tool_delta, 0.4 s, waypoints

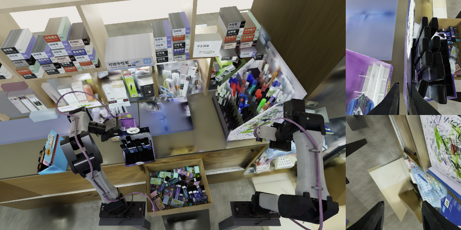R 396 733 354, 4 98 21, 25 -21 95, 40. L -297 857 476, 70 69 15, 21 0 -98, 8. Camera 1016, -2 83 56, 100 3 0

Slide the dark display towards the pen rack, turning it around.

R500500500500500500499 L501502501500501500492
